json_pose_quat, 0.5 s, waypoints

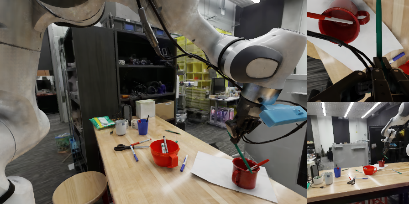R 510 -381 198, 21 25 -95, -78 63 0, 7. Camera -44 -406 432, 82 54 -20, 54 -84 -1
{"arm": {"position": [0.510, -0.381, 0.198], "rotation": [0.149, -0.425, 0.890, 0.070], "gripper": 0.007}}

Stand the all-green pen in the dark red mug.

{"arm": {"position": [0.585, -0.400, 0.234], "rotation": [0.304, -0.182, 0.933, 0.061], "gripper": 0.000}}
